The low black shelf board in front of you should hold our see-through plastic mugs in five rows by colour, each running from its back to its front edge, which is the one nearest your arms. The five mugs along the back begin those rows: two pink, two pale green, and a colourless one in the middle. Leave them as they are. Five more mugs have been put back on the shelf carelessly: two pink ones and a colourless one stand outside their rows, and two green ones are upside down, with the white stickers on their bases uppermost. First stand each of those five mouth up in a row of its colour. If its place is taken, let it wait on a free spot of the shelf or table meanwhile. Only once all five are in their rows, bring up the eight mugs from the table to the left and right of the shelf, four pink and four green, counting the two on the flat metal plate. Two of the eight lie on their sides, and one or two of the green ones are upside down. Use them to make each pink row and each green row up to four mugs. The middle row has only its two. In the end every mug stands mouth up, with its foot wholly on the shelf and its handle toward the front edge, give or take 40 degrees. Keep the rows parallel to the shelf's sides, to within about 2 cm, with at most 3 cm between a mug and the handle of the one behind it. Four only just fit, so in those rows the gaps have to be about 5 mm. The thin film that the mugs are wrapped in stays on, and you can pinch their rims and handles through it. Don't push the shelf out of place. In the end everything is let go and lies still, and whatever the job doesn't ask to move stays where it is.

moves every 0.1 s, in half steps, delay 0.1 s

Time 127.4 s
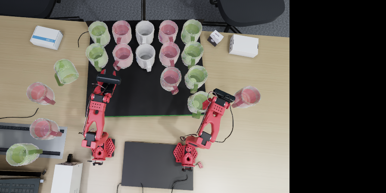C575 R571710287499600496446502584005 L467686326514553584599501483035

R496502498
R496504498
R498502498
R494502505498496502517
R491504509496494500517
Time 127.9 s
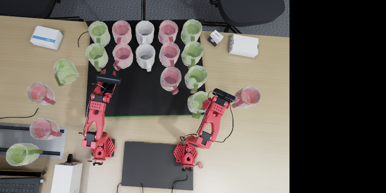C575 R571710287498600496445503584005 L467686326514553584599501483035

R495504507496496500514
hold
R502480502513500493500
R502462504527500488500
